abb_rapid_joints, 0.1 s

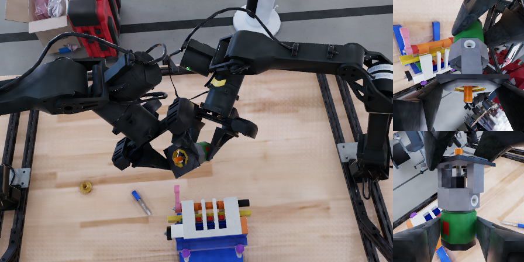R joints -22 110 96 -63 -66 123, -1 -33 250, -81 43 -40, 55 78 -28, 40. L joints 6 98 100 -51 26 -94, -32 8 300, -37 -63 -68, 14 -76 63, 60. Camera -271 -10 904, 44 -3 -90, -8 -100 -1
T_ROB_R: MoveAbsJ [-21.8,110.4,96.5,-62.7,-65.6,122.9], vmax, fine, tool0;
T_ROB_R: g_MoveTo 39.9;
T_ROB_L: MoveAbsJ [5.6,98.3,100.0,-50.7,25.8,-94.2], vmax, fine, tool0;
T_ROB_L: g_MoveTo 60.1;

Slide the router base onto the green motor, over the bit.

T_ROB_R: g_MoveTo 0.0;
T_ROB_L: MoveAbsJ [5.7,98.8,99.8,-50.0,25.6,-94.1], vmax, fine, tool0;
T_ROB_L: g_MoveTo 56.6;
